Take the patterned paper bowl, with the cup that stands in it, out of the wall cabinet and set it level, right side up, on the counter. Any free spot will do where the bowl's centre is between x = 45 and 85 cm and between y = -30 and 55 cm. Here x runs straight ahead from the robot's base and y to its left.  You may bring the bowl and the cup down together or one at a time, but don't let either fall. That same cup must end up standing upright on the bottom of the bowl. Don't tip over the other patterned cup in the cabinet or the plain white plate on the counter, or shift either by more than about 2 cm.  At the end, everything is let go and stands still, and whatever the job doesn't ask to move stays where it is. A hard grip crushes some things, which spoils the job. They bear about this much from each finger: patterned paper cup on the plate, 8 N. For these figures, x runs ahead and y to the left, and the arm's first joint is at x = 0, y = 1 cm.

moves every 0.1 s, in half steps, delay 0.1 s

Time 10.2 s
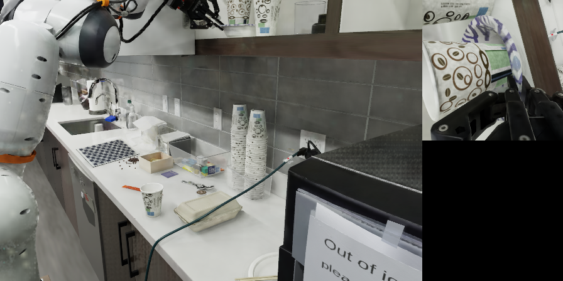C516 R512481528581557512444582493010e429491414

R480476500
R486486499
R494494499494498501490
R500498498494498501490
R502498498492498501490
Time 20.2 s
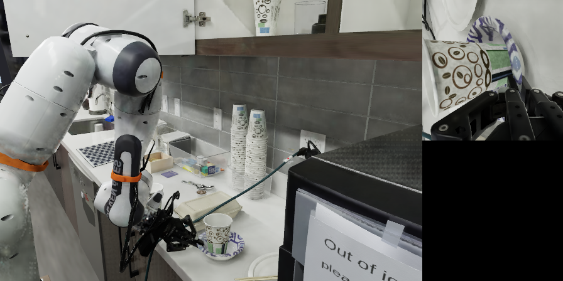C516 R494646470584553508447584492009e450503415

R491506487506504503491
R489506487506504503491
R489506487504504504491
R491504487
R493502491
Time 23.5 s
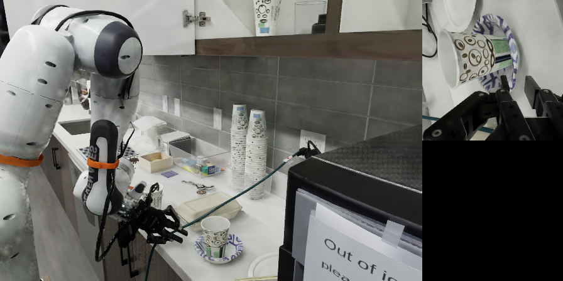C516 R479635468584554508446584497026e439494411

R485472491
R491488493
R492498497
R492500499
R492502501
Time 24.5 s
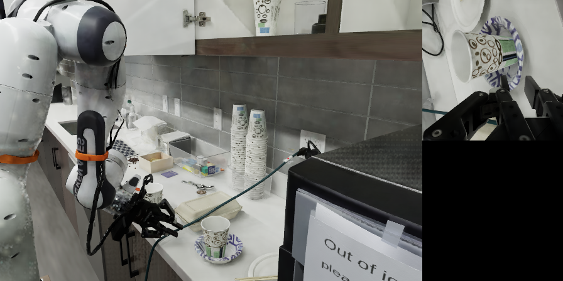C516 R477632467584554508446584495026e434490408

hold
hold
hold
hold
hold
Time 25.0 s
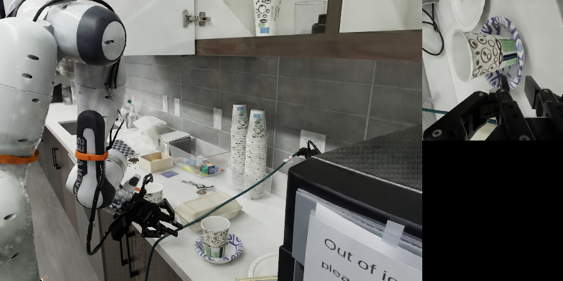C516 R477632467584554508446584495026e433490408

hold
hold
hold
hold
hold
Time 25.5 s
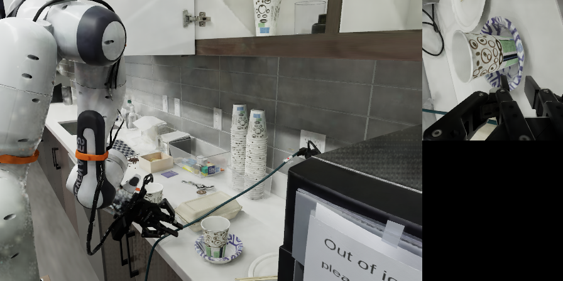C516 R478632467584554508446584495026e434490408

hold
hold
hold
hold
hold
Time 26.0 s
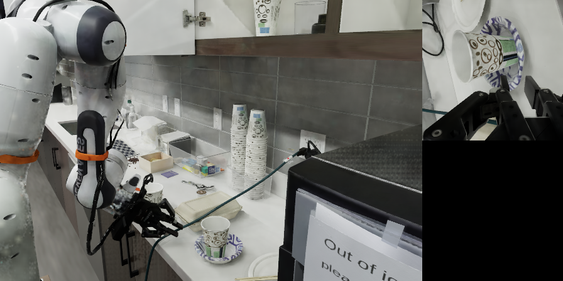C516 R478632467584554508446584495026e434490408

done
